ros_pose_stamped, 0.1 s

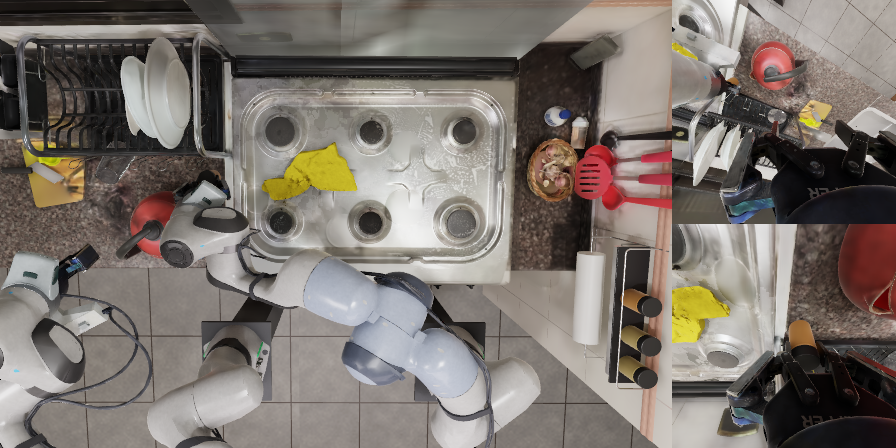R 471 352 88, 40 4 -92, -7 100 2, 43. L 320 562 374, 23 12 -97, -47 88 0, 87. Camera 507 18 1372, -11 0 -99, 0 -100 0
right_pose: {position: {x: 0.4713, y: 0.3523, z: 0.0883}, orientation: {x: -0.034, y: 0.978, z: 0.016, w: 0.205}}
right_gripper: {position: 0.0429}
left_pose: {position: {x: 0.3201, y: 0.5620, z: 0.3739}, orientation: {x: -0.240, y: 0.962, z: 0.030, w: 0.125}}
left_gripper: {position: 0.0874}

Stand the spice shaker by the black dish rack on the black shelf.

right_pose: {position: {x: 0.4494, y: 0.2893, z: 0.1275}, orientation: {x: 0.021, y: 0.984, z: 0.008, w: 0.174}}
right_gripper: {position: 0.0031}
left_pose: {position: {x: 0.3198, y: 0.5621, z: 0.3738}, orientation: {x: -0.240, y: 0.962, z: 0.030, w: 0.124}}
left_gripper: {position: 0.0879}
